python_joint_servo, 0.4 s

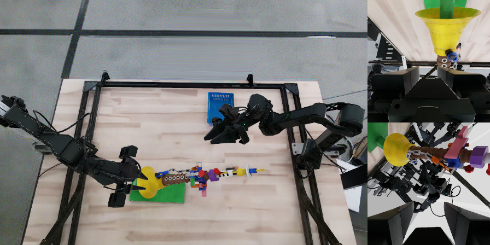R joints -23 93 32 63 -54 52, 17 -62 224, -52 86 3, -54 -36 76, 46. L joints -29 65 50 -29 -14 -18, -128 157 211, -13 -74 -66, 99 -12 -5, 28. Camera -296 25 1045, 42 0 -91, 1 -100 0
right.servo_j([-0.393, 1.621, 0.558, 1.099, -0.942, 0.900])
right.gripper.move(0.046)
left.servo_j([-0.515, 1.126, 0.876, -0.511, -0.250, -0.305])
left.gripper.move(0.028)

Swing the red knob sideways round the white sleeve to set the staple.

right.servo_j([-0.395, 1.509, 0.416, 1.110, -0.844, 1.185])
right.gripper.move(0.047)
left.servo_j([-0.468, 1.184, 0.946, -0.487, -0.211, -0.247])
